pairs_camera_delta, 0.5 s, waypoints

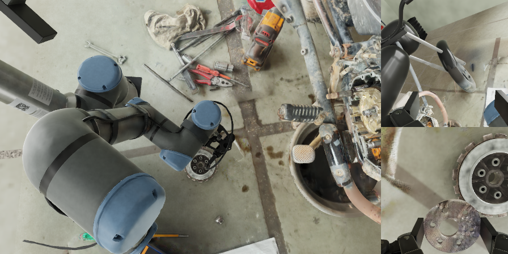R 39 42 1148, -1 25 97, -65 74 -19, 67. L -133 -33 259, 72 67 21, -69 62 37, 88. Camera 1193, 0 -24 -97

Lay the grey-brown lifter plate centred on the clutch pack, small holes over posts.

R: position x=-27 y=+46 z=-16 rotation rx=-0.1 ry=+3.1 rz=+12.4 grip=-40 | L: position x=+0 y=+0 z=+0 rotation rx=-0.1 ry=+0.0 rz=+0.0
